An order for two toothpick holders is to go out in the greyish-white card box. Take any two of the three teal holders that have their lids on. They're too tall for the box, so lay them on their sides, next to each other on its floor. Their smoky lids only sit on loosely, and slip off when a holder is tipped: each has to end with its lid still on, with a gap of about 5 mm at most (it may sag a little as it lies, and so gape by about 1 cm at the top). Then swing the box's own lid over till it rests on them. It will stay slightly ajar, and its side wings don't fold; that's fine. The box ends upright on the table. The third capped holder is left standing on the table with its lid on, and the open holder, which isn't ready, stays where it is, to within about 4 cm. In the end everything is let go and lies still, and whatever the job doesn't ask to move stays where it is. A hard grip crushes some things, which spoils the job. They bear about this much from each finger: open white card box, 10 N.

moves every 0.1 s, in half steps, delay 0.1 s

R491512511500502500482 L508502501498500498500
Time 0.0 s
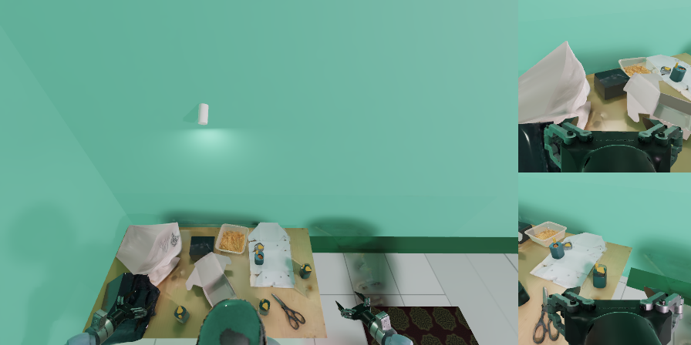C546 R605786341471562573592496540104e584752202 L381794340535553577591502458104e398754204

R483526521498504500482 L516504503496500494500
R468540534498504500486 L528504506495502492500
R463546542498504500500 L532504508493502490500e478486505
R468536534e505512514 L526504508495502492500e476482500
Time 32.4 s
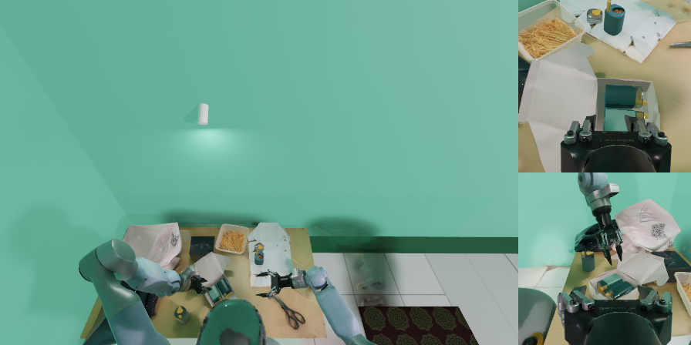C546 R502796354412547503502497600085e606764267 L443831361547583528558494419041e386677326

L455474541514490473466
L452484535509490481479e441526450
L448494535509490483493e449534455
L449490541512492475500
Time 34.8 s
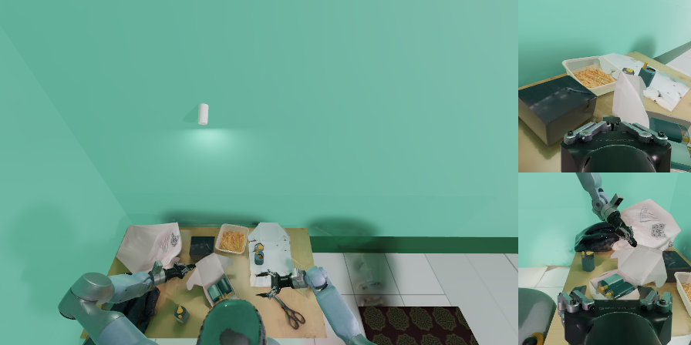C546 R502796354412547503502497600085e606764267 L427826385573547550563484424000e366704309

L549448451508504505500
L551458447508506505500
L532474466
L532486464502502506500
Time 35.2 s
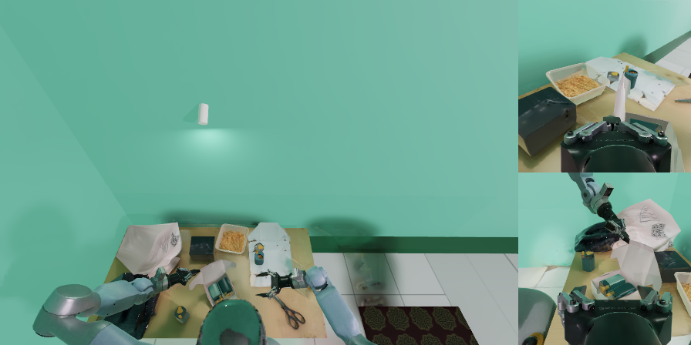C546 R502796354412547503502497600085e606764267 L435817375573547550560490421000e359697297

L539492454501504514500e486490465
L556488439499506512500e486492461
L538488466
L538502468497504508500
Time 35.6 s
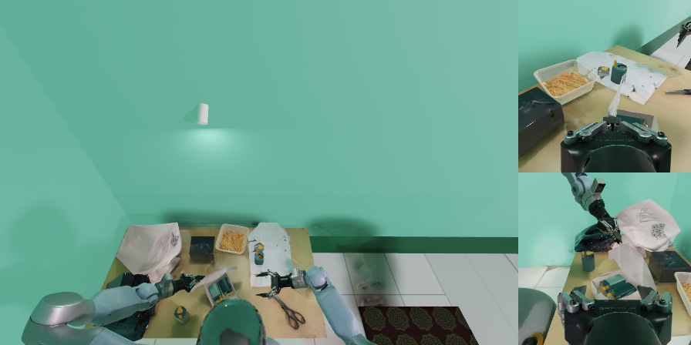C546 R502796354412547503502497600085e606764267 L442816366570553548559496419000e357695292

L541518461495504518500
L559518448493506520500
L559524452491506517500
L557536456489504517500
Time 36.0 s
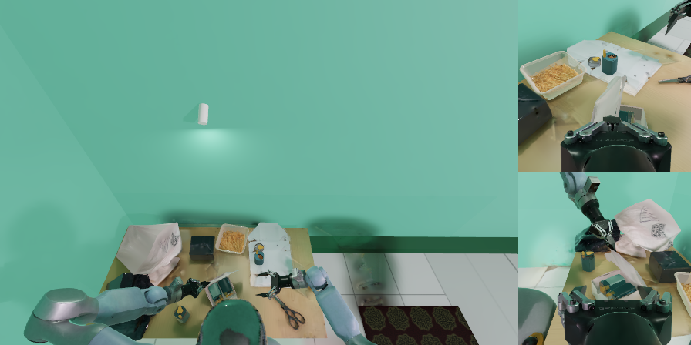C546 R502796354412547503502497600085e606764267 L450820359564563544557500418000e359694296

L547536461489502517500
L544538465489504513500
L538540474491502511500
L529540480493500510500e525526544
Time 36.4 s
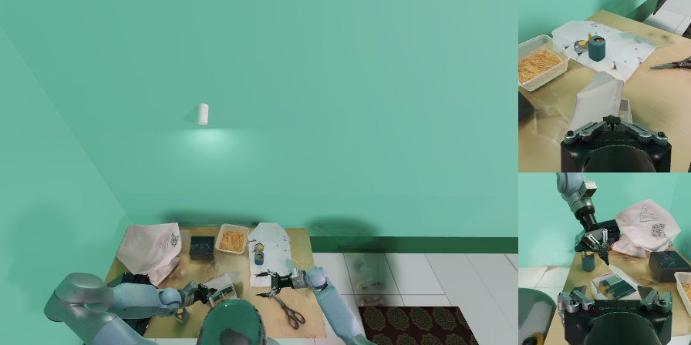C546 R502796354412547503502497600085e606764267 L458827353557573539556501417000e365695307

L519524485494502506500e515520523
L513522489496500504500
L512522495498500504500
L511524491496500504500
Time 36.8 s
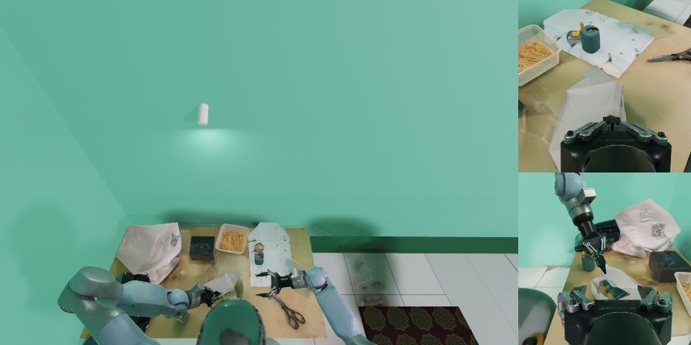C546 R502796354412547503502497600085e606764267 L462832350554576536556500417000e369698313

L506518494
L504516496498500504500
L502512498
L502510500
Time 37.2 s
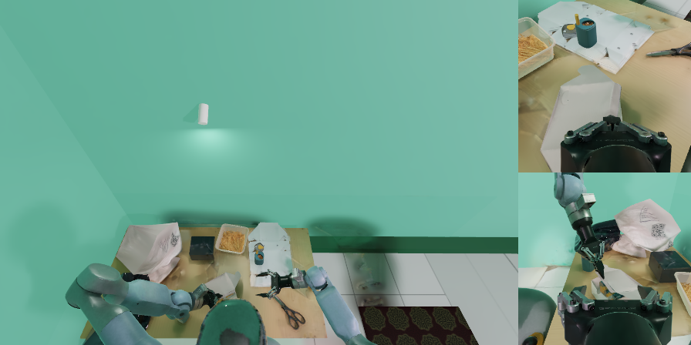C546 R502796354412547503502497600085e606764267 L463835349552578534555500417000e371700316

L500512500
L500514500
L500514502
L498510502
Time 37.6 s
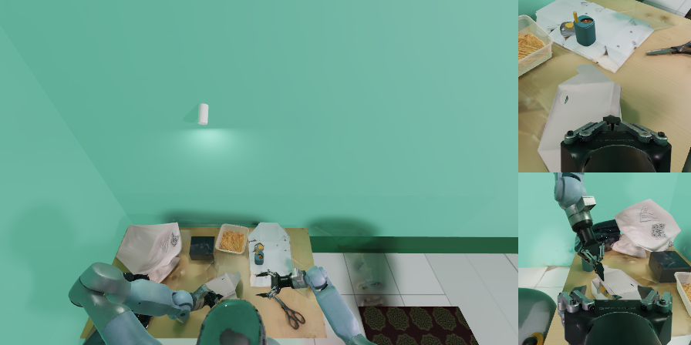C546 R502796354412547503502497600085e606764267 L463837349552578534555500417000e372701318

L500504502
hold
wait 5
L498504500
L500508500
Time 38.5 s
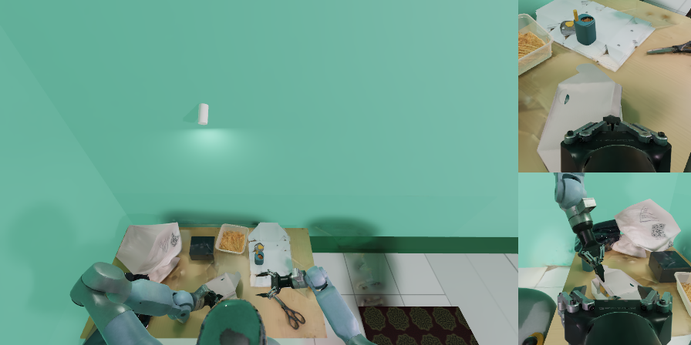C546 R502796354412547503502497600085e606764267 L463838349552578534555500417000e373702318

L500510500
L498510498
L498486498
L498462498
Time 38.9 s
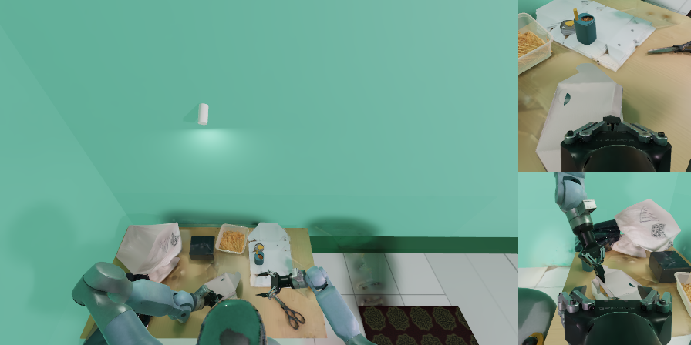C546 R502796354412547503502497600085e606764267 L463839349552578535555500417000e372702318

L492434497500500500540
L484420495500500500540
L466414494500500500540
L454414493500500498540
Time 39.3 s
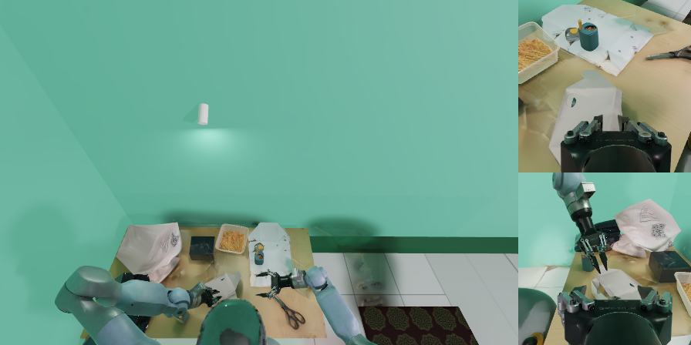C546 R502796354412547503502497600085e606764267 L460827348551579534555500417032e367694310

L456432497500500498540e447474390
L466446498502500500540e458492403
L484470501502498500538
L498486500500500498525
